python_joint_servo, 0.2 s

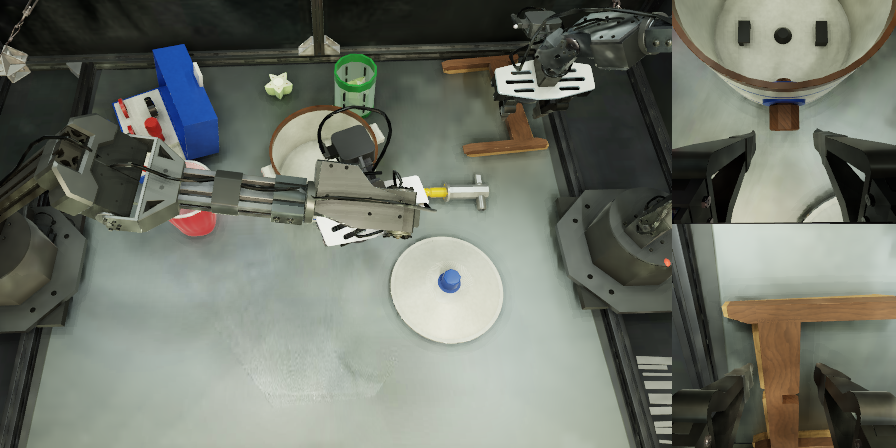R joints -60 -10 51 -10 38 36, 248 -343 45, 22 3 -97, -5 100 2, 49. L joints -6 49 -41 26 96 -117, 44 -54 63, 44 17 -88, 40 -92 2, 45. Camera -317 -14 778, 44 -1 -90, -3 -100 0
right.servo_j([-1.040, -0.181, 0.883, -0.177, 0.660, 0.626])
right.gripper.move(0.049)
left.servo_j([-0.100, 0.863, -0.717, 0.452, 1.669, -2.048])
left.gripper.move(0.045)

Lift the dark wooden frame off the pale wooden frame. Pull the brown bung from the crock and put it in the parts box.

right.servo_j([-1.044, -0.160, 0.907, -0.183, 0.631, 0.629])
right.gripper.move(0.050)
left.servo_j([-0.082, 0.857, -0.667, 0.449, 1.634, -2.060])
left.gripper.move(0.044)
